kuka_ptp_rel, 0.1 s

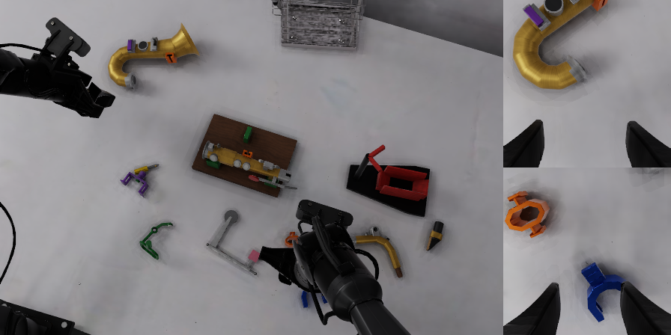R joints 38 107 -59 -1 47 42, 243 -89 42, 1 -2 -100, 1 -100 2, 41. L joints 20 112 -66 -48 40 79, 419 361 80, 45 -30 -84, -39 -91 12, 59. Camera 91 -45 899, 32 12 -94, 34 -94 0

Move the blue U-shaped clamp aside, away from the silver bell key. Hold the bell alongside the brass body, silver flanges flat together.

R: PTP_REL {A1 -0.10, A2 -0.63, A3 0.97, A4 0.12, A5 -0.33, A6 -3.31}
R: GRIP(42.3)
L: PTP_REL {A1 0.58, A2 2.77, A3 -2.78, A4 -2.16, A5 0.77, A6 3.80}
L: GRIP(58.7)
